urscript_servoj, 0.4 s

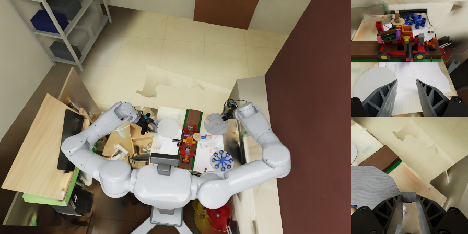R joints 36 -29 -58 -88 84 31 23, 515 -322 227, 44 25 -86, 59 -80 7, 17. L joints 33 -27 -20 -98 -35 14 -64, 369 109 191, -6 -71 -70, -100 9 0, 28. Camera -155 -47 1355, 48 3 -88, 10 -99 2
servoj([0.6312, -0.4986, -1.0122, -1.5355, 1.4624, 0.5447, 0.3931]) # right
rq_move(203) # right
servoj([0.5760, -0.4775, -0.3529, -1.7176, -0.6044, 0.2471, -1.1088]) # left
rq_move(169) # left

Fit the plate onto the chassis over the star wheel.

servoj([0.6546, -0.5207, -1.0243, -1.5333, 1.3910, 0.5092, 0.5047]) # right
rq_move(255) # right
rq_move(167) # left
